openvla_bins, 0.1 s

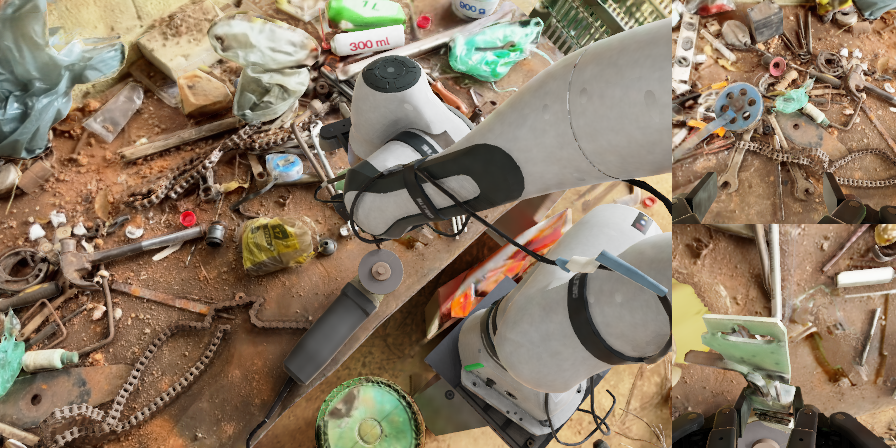R 57 -15 917, -2 46 89, 92 -33 19, 39. L -462 282 502, -31 5 95, 70 -66 27, 89. Camera 970, 0 -41 -91

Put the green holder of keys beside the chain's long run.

119 135 125 128 130 133 0 128 128 128 128 128 128 254
